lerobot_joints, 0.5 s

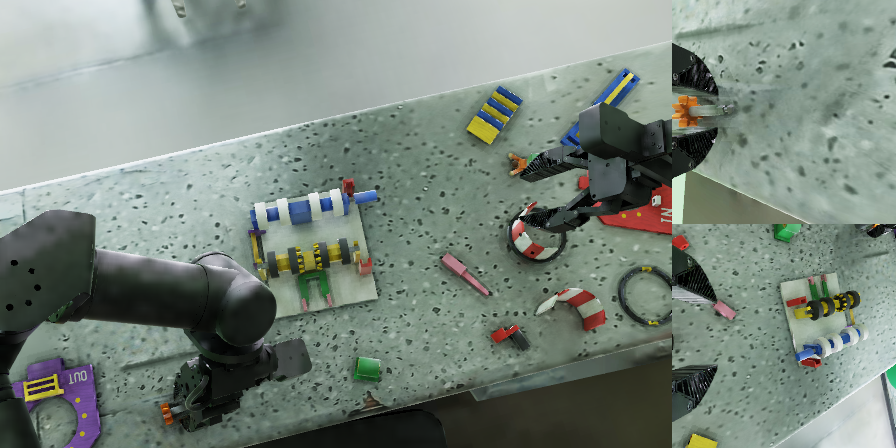R joints -54 -92 51 -114 -43 28 63, 402 -328 213, 15 55 -82, 97 -26 0, 55. L joints -102 15 -132 -113 138 70 48, 222 204 27, -8 45 -89, -99 -17 0, 28. Camera 148 -13 1018, 31 -5 -95, -17 -99 0
{"right_j1.pos": -53.5, "right_j2.pos": -91.6, "right_j3.pos": 51.2, "right_j4.pos": -114.4, "right_j5.pos": -43.2, "right_j6.pos": 28.3, "right_j7.pos": 63.0, "right_grip.pos": 52, "left_j1.pos": -102.5, "left_j2.pos": 15.0, "left_j3.pos": -132.3, "left_j4.pos": -113.0, "left_j5.pos": 138.3, "left_j6.pos": 70.4, "left_j7.pos": 48.1, "left_grip.pos": 26}

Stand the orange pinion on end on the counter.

{"right_j1.pos": -53.5, "right_j2.pos": -91.7, "right_j3.pos": 51.2, "right_j4.pos": -114.4, "right_j5.pos": -43.2, "right_j6.pos": 28.3, "right_j7.pos": 63.0, "right_grip.pos": 53, "left_j1.pos": -101.4, "left_j2.pos": 15.6, "left_j3.pos": -132.6, "left_j4.pos": -112.7, "left_j5.pos": 137.0, "left_j6.pos": 70.4, "left_j7.pos": 47.9, "left_grip.pos": 26}
